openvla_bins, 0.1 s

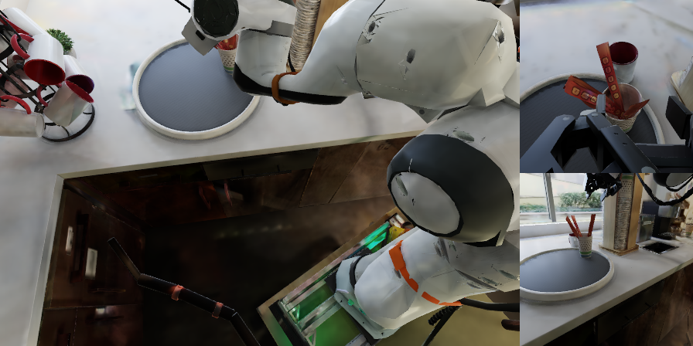R -93 -412 723, -6 -50 87, 100 0 7, 60. Camera 817, -1 -41 -91

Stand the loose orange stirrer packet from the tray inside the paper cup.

128 128 128 129 127 127 174
